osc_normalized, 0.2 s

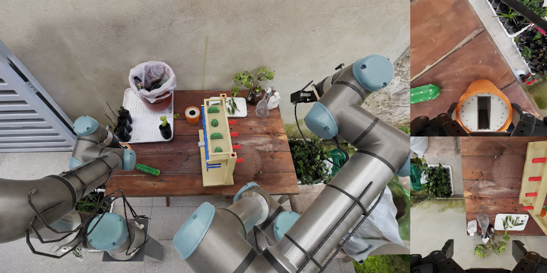R 376 -366 428, 49 1 -87, 0 100 1, 88. L 383 371 55, 18 -12 -98, 56 83 1, 79. Camera -134 -17 1036, 52 0 -85, 0 -100 0

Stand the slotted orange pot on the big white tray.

[0.000, 0.000, 0.000, 0.000, 0.000, 0.000, -1.00, -0.003, -0.003, 0.061, 0.010, 0.008, 0.000, -0.36]
